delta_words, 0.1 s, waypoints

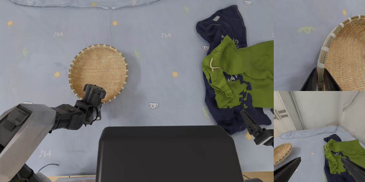R 348 442 69, -13 47 87, 99 13 7, 94. L -175 689 153, -3 91 42, -4 -42 91, 13. Camera 750, 0 96 29, 100 0 0

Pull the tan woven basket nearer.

L down 1 tipaway 0 open 38
